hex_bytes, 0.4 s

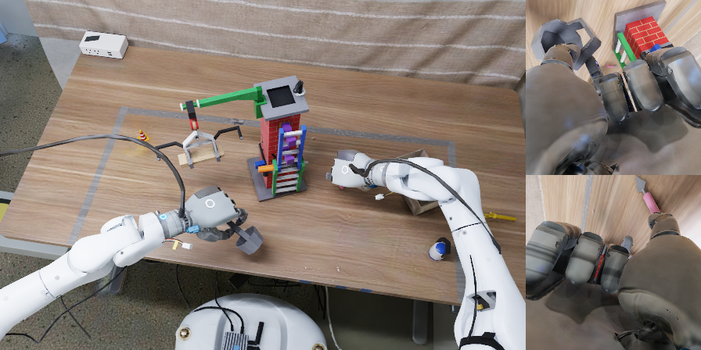R 225 1016 542, 26 83 50, 88 1 -47, 32, tips -50 -142 234, -48 -182 234, -20 -143 134, 1 -143 131, 21 -149 124. L -65 973 384, 18 97 17, 60 -25 76, 10, tips -61 155 216, -61 174 217, -32 149 122, -11 151 120, 9 156 112. Camera 1116, 0 88 48, 100 0 0

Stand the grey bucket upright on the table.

800800800800800800AC18008008008008008008008008008008008008008008005C396688075AA82A9BFFF800800800800800800800800800800800800800800800
